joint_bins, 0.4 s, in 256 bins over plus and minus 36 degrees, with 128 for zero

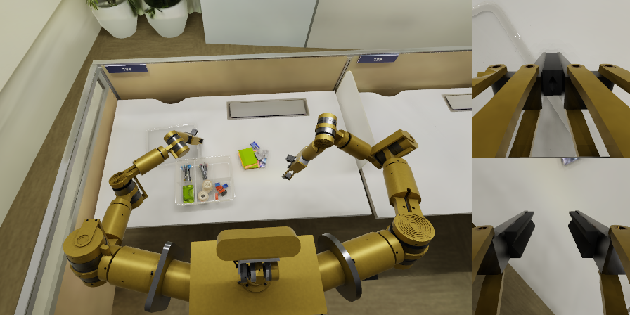R joints -22 58 38 -102 69 109 18, 404 -219 160, 15 14 -98, 82 -57 4, 43. L joints 25 74 -15 -53 -50 55 -31, 694 210 19, 47 -23 -85, -43 -90 0, 0. Camera -86 43 1266, 46 -2 -89, -5 -100 -1

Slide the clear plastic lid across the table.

128 128 128 128 128 128 128 126 125 121 125 131 116 132 143 0
